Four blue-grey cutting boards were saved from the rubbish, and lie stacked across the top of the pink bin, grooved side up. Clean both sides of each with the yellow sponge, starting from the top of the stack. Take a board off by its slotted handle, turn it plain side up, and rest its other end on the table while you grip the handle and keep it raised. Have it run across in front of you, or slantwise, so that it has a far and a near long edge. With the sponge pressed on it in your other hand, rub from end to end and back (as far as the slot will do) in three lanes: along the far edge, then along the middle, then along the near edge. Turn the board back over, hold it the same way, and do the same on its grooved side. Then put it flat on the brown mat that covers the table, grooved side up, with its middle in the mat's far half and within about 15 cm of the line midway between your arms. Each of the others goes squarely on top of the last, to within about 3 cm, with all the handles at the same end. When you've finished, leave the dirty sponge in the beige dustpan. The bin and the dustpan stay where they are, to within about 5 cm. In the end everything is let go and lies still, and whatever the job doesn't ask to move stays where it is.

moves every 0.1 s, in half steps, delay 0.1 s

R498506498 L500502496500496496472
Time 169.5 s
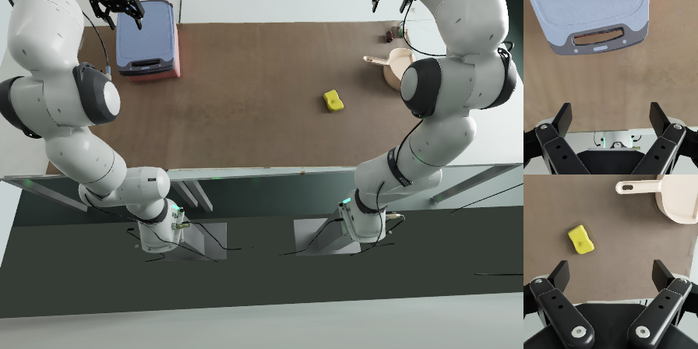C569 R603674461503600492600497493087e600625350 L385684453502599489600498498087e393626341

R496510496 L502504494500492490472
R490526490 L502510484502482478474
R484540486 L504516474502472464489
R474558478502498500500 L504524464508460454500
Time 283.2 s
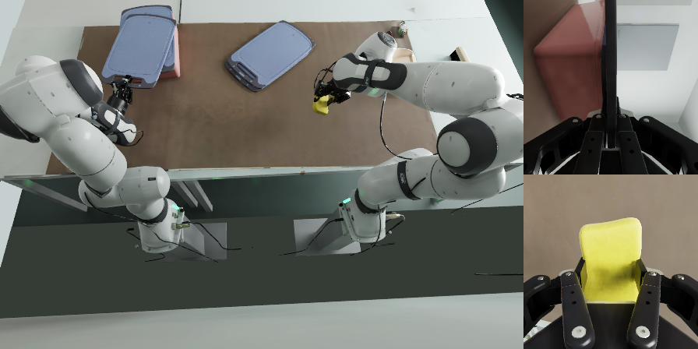C569 R557740420464593504592537488051e610623317 L363736451520501598500400501008e383627342

L526370522492516502492
L542344528490526502492
L552322524488538506492
L556304520488544506492
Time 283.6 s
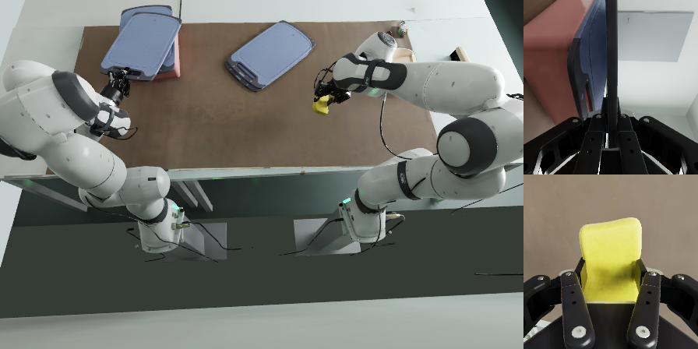C569 R557740420464593504592537488051e610623317 L368724455533511594502401511008e385625329

L550294508486548510492
L544288498486548512492
L540286488484546514492
L538288480484544516492
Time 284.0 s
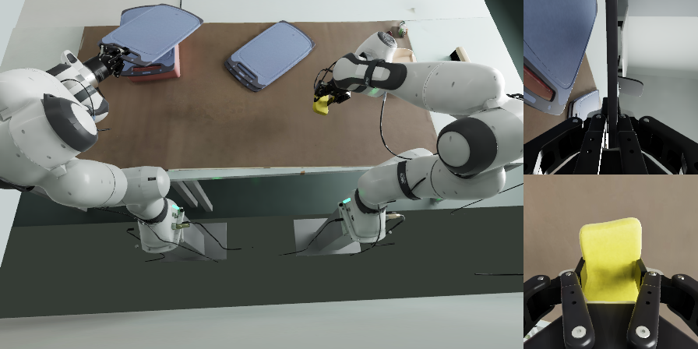C569 R557740420464593504592537488051e610623317 L376696454559528576515404524008e389625312

L544288474482540518492
L550288468482538520492
L558294462478530526492
L564298458476524530492
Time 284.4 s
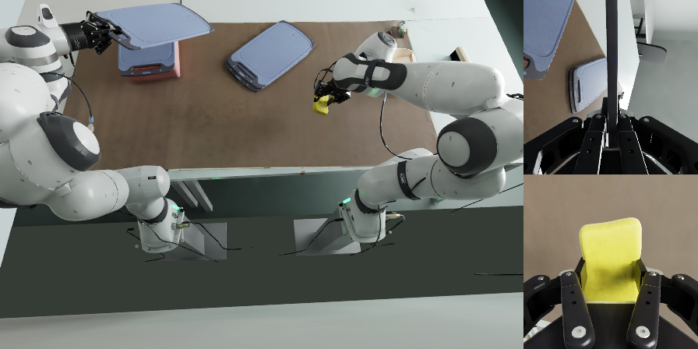C569 R557740420464593504592537488051e610623317 L382674449568544558531410532008e392625305

L576320452472504536492
L586338448468488540492
L592378448466466540492
L596410444466450540492
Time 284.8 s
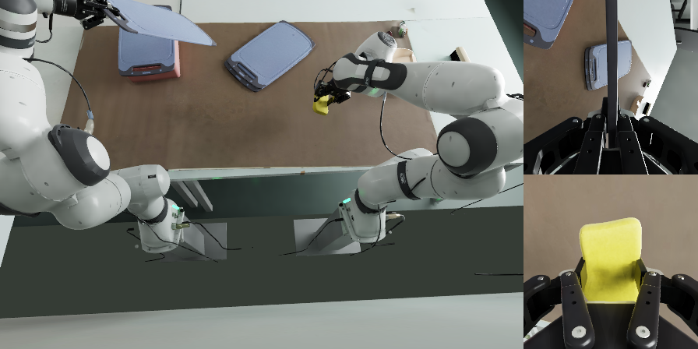C569 R557740420464593504592537488051e610623317 L393654441555570545549429551008e398627300

L594446446464436536492
L590472446462428532492
L584492450458420528492
L580504456456414524492
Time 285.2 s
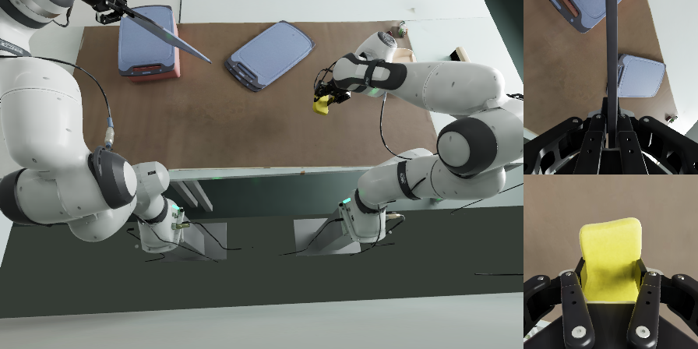C569 R557740420464593504592537488051e610623317 L408653432523590537537457582008e410630296

L576514462450412516492
L574518466448410510492
L566522474444414502492
L560524484440416494492
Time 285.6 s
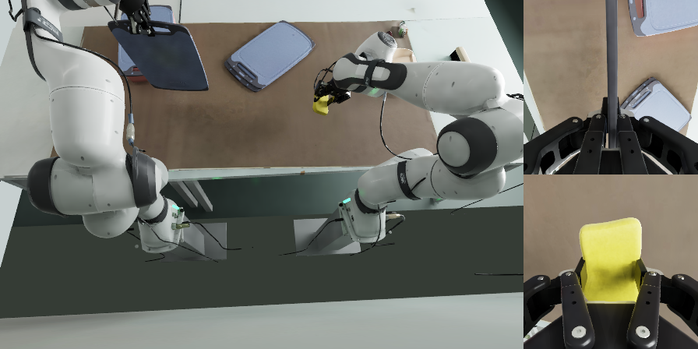C569 R557740420464593504592537488051e610623317 L419662422502599511493489599008e418630302

L548524496438428484492
L538524502436436476492
L530524510436446464492
L530526512436450456492
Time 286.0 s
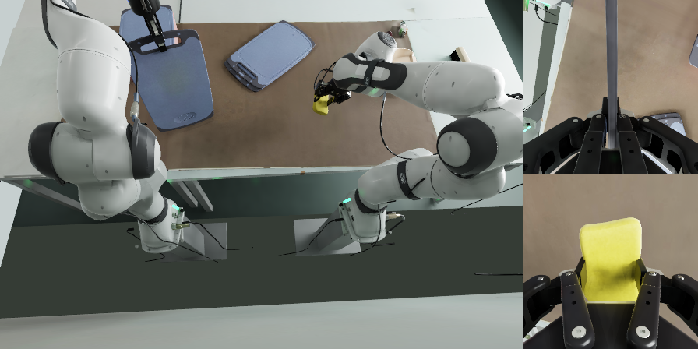C569 R557740420464593504592537488051e610623317 L423671418509597478456524586008e414627317

L532538516440450450492
L532548516444450446492
L540566516452444444492
L542580512458440446492
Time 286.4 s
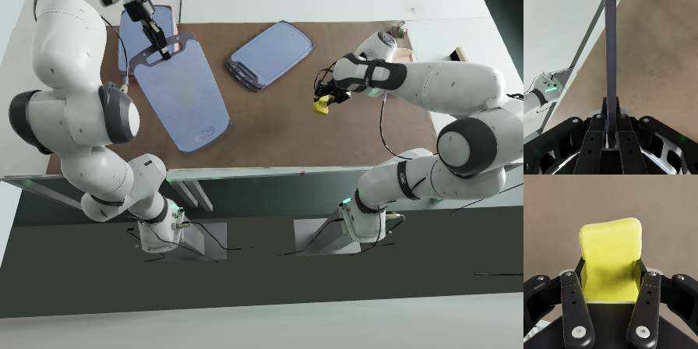C569 R557740420464593504592537488051e610623317 L424682420540581456445559559007e404625332

L548596512466434448492
L552606514474428450492
R482502506 L554608516480426452492
R464504512 L552606516484424456492
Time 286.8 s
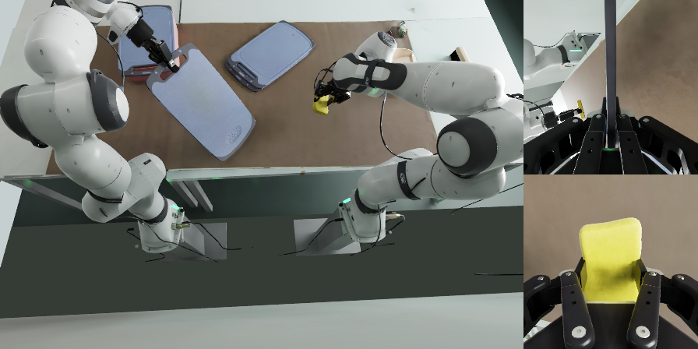C569 R557740420463593504592537489051e609623318 L428703421574557464448582524008e398625336

R410514528 L546596516490432462492
R364524544 L540588514496440468492
R320550560 L530574512502454476492
R296574572494504498490 L524566512504466480492
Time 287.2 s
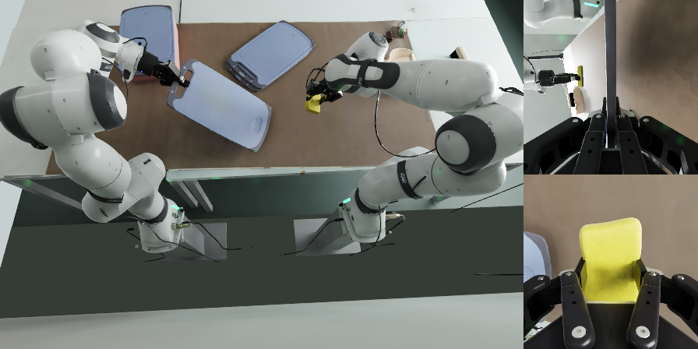C569 R543740422462592507592539491051e605623325 L432719422587546482455589506008e397625336

R312590572492504496490 L518552514506478486492
R334596568492506496490 L518542518508486488492
R380580556494506498490 L514534522508492492492
R412556544494506500490 L512530524508494494492
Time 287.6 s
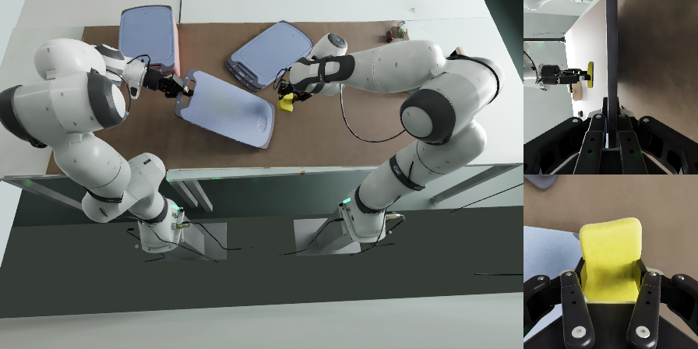C569 R519752430463593505592537490051e591624342 L433727421590541488459591503008e396625338

R446530528496506500490 L512522524508494496492
R464510518498506502490 L512516524508494498492
R474500510 L510510524508494500492
R478498504 L510506524508494502492
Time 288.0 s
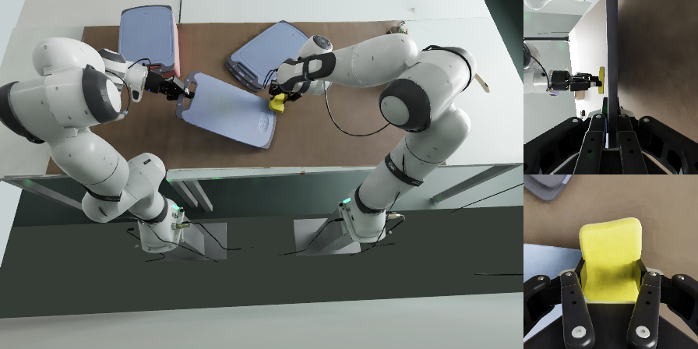C569 R515755433464593505593536490051e585627349 L433729421591539488461592502008e394626340

R480500502 L510504522508494502492
R480502500 L510504522508494502492
R484502500 L510504520508496502492
R490504502 L506504514506496502492
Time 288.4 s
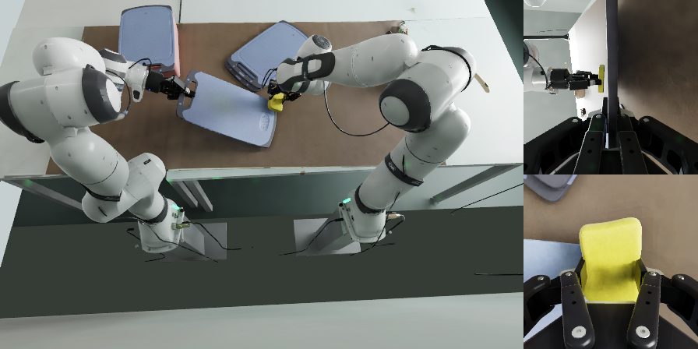C569 R513755433463593505592537488051e585627349 L434729423591539490461592504008e394626340

R496506504 L502504508
R500506506 L498504504
R500506506 L496504500
R502502504 L496504500
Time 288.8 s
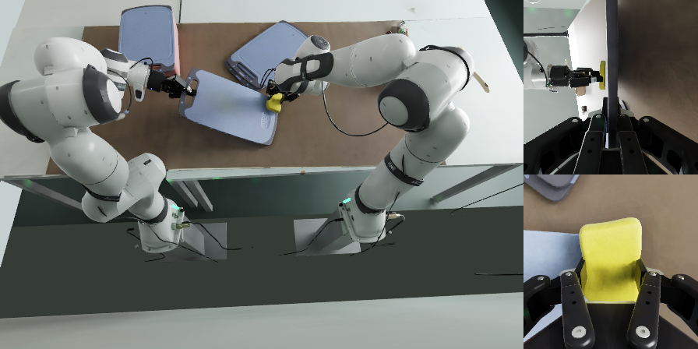C569 R512755433463593505592537487051e584627349 L435729424591539491461592505008e394626340

L496504500
L496504500
L496502500
hold
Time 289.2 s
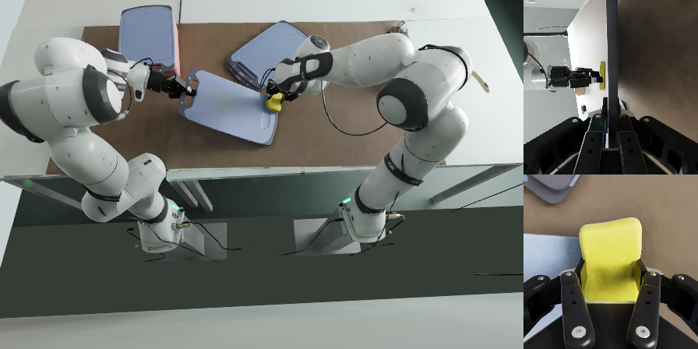C569 R512756434463593505592537487051e584627350 L434730424591540492460592505008e394626340

hold
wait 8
R496526482498504500490
R490554466496508500490
R488556468496508498490
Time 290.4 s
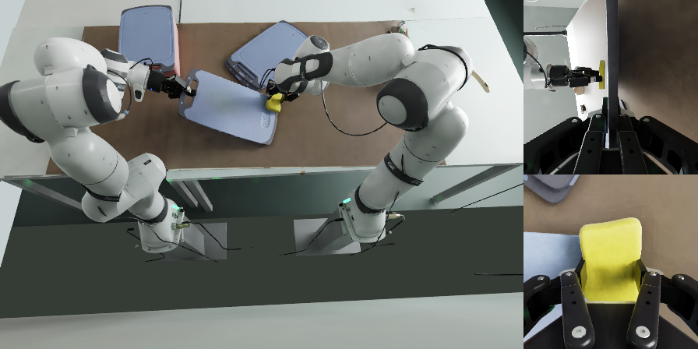C569 R511757432462593504591538485051e584627350 L434730424591540492460592505008e394626340

R490552480496504496490
R456528500
R418514508494500498490
R356494524494500496490
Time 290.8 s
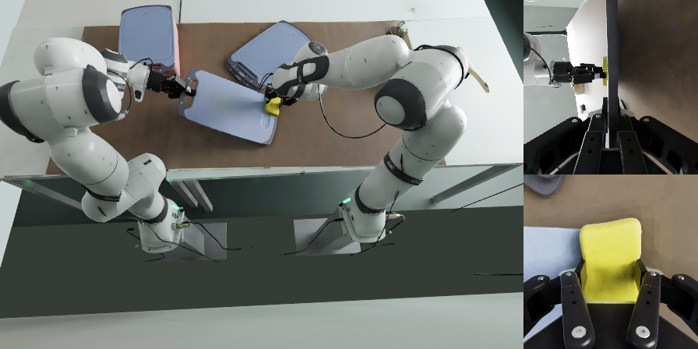C569 R507758432463593505591538483051e581629352 L433730424591540493460592504008e394626340

R308476536494498496490 L504500496
R262460548496498496490 L508500494
R236454556498500496490 L510500494
R230456558500500496490 L510500492
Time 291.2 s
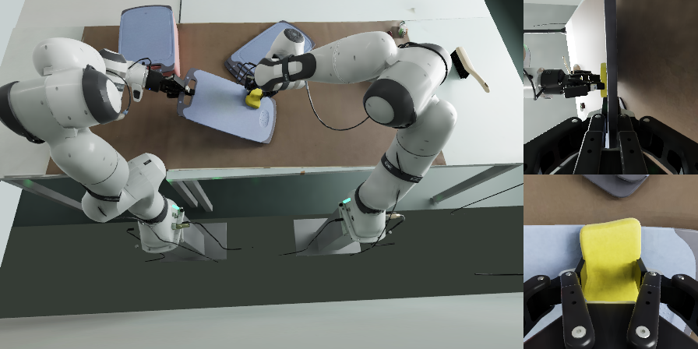C569 R481746436462593504591538484051e574633356 L433730425591540493460591504008e394626340

R236458562502502494490 L512500492
R278468554502502494490 L512500492
R314474546502502494490 L512498492
R402500522500500492490 L512496492
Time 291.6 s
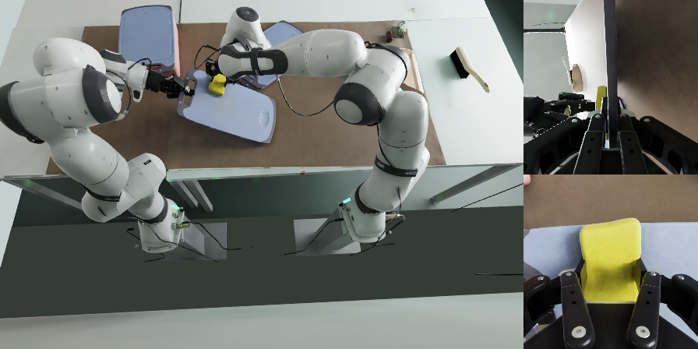C569 R447733442462593504591538483051e560642363 L432730425591541494459591504009e394626340

R476520498498498492490 L512496494
R566550474498498492490 L512496494
R634566452498498492490 L512496494
R700590436498498492490 L510496494
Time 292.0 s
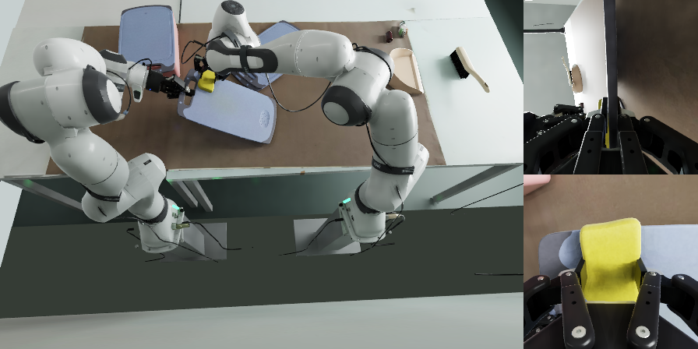C569 R450735442462593503591538484051e561642362 L434731424591541493459591504009e394626340

R748610422498498492490 L506494496
R772624420498498492490 L502494498
R782632420498498492490 L500494500
R760624418500498494490 L498494500
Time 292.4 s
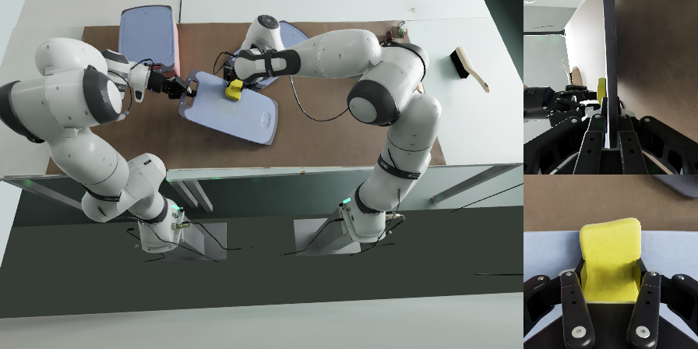C569 R480746437463593503591537484051e573633356 L434731424591541492459591505009e394626340

R736614414500496494490 L498494500
R670590376498498496490 L500494500
R612568342 L498494500
R522538342 L498496500
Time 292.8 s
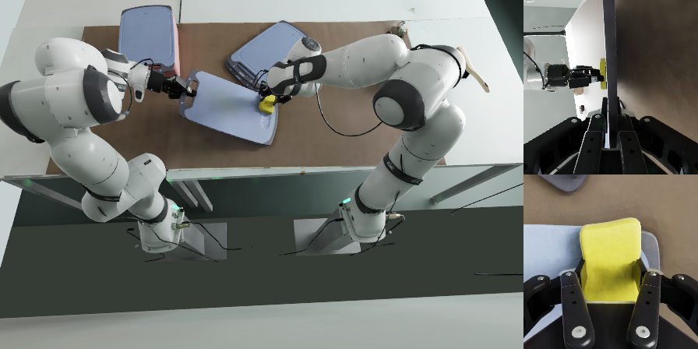C569 R508757424462592504591538483051e583627348 L435730424591540492460591505009e394626340

R456516354496498494490
R382500418494498496490 L496500502
R330492480496498496490 L496502502
R288474528 L496504502
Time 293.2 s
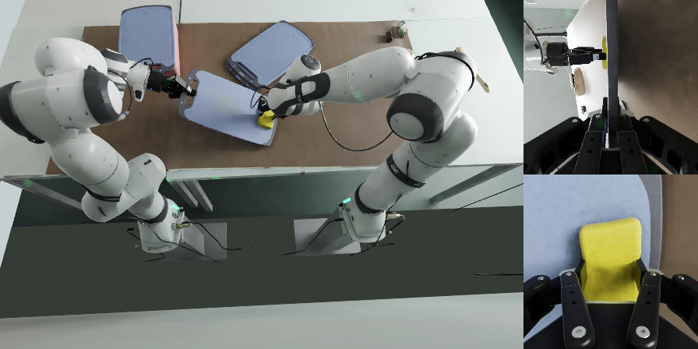C569 R494753413463593505591537484051e582626345 L434729424591540492460592505008e394626339

R254466554496500498490 L498504502
R242462564498502498490 L500504502
R240462564 L504504500
R272470554500502494490 L506504500
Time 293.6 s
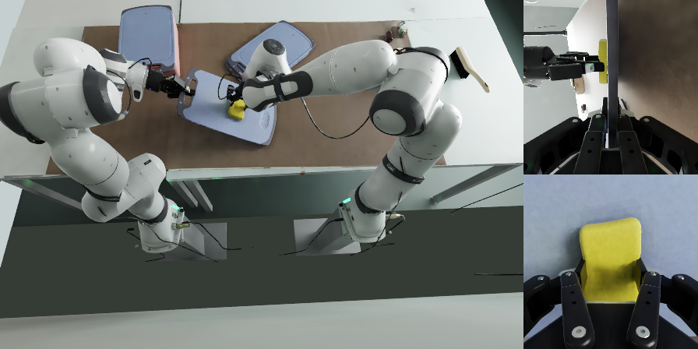C569 R465740419462592505591538484051e574631350 L433729424591540492460592505008e394626339

R302478546500502494490 L508504500
R378500524500500494490 L510504498
R444518506500500494490 L510504498
R538546484500498492490 L510504498
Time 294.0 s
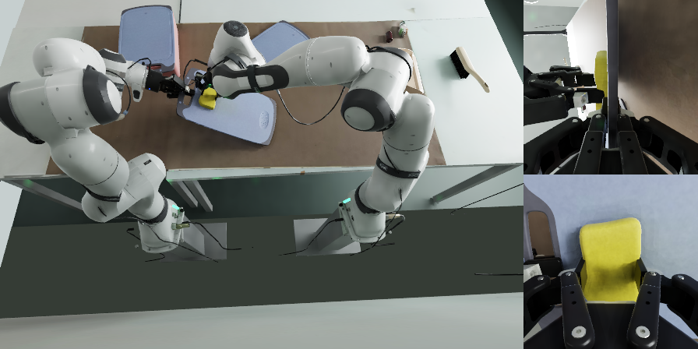C569 R445733423463593503591537484051e564637356 L433730424591540493460592505008e394626339

R604562464498498492490 L510504498
R670586448498498492490 L510504498
R726608436498498492490 L506502500
R762622432498500490490
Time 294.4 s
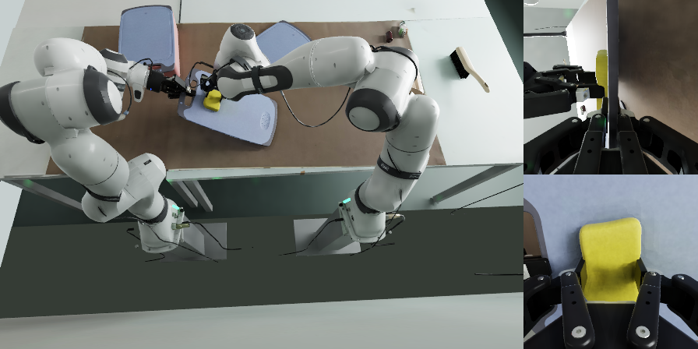C569 R462739420462592504591538484051e571632352 L434730423591540491460591505008e394626339

R776630430500500490490
R768630430500498490490
R748620432500496492490
R690598396498496494490
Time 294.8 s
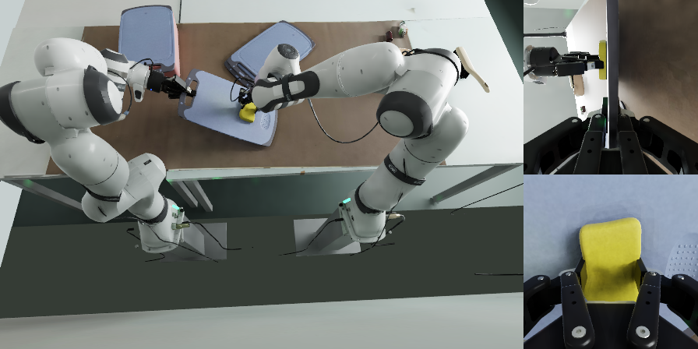C569 R493751415462593504591538484051e582626344 L434730423591540491460591505008e394626340

R638578360498498494490
R546546344496498494490
R478522342496498494490
R394502404494498496490
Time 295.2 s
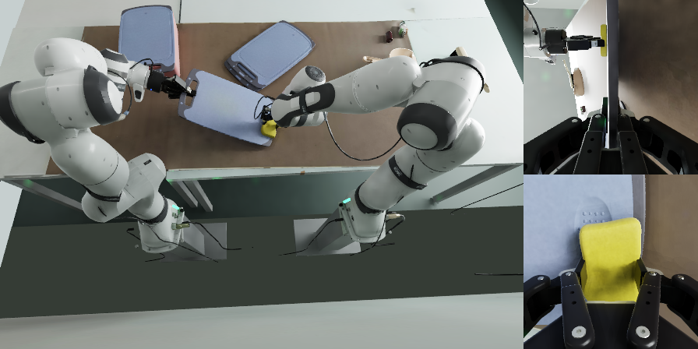C569 R503757397463593504591537484051e588624336 L434730423591540491460591505008e394626340

R334492464494500498490
R284474518
R244464550496500500490
R224456562
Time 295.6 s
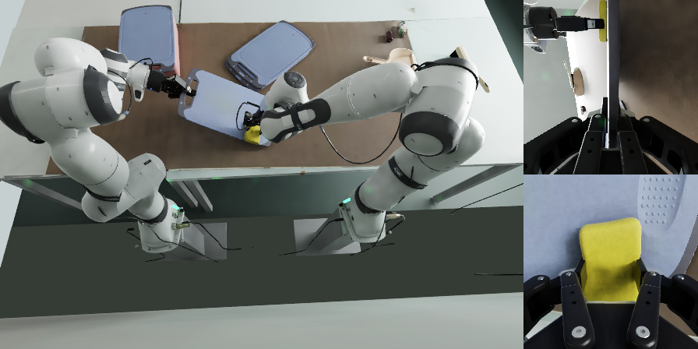C569 R481748396463593505592537484051e583625338 L434730424591541492460591505008e394626340

R218454564498502498490
R246460556
R274466552500502496490
R350488532 L504502500
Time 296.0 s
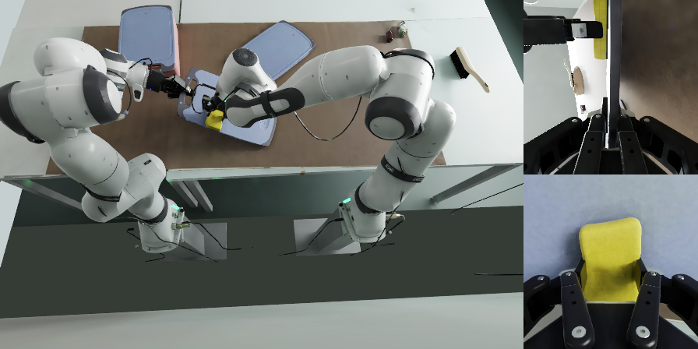C569 R446734403463593505591538484051e570631349 L433730424591540492460592505008e394626340

R416506518500500494490 L504500500
R516536494498500492490 L504500498
R592552474498500492490 L504500498
R664576458500500492490 L506498498
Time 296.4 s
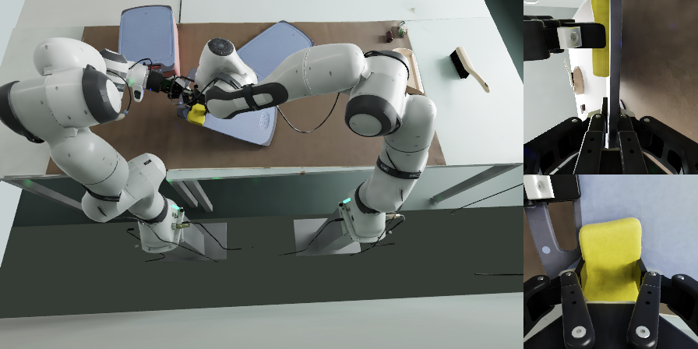C569 R439732404463593504591537483051e566634351 L433730424591540492460592505008e394626340

R724598444500498492490 L504498498
R770616438500498490490 L504498500
R796628434502498490490
R792630434502500490490
